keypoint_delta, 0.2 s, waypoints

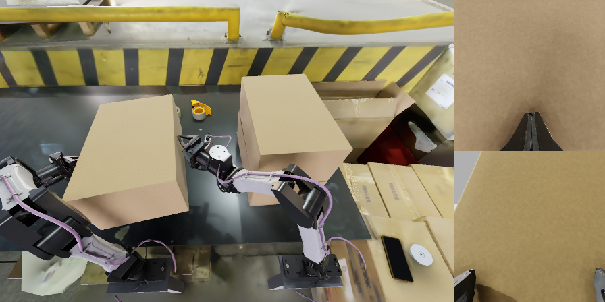R -170 551 472, -81 -7 58, -1 99 11, 88. L -480 528 398, 53 25 81, -11 -93 36, 0. Camera 839, 0 78 63, 100 0 0

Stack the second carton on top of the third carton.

R493440487498484481487492490 L523443503501491501502491502
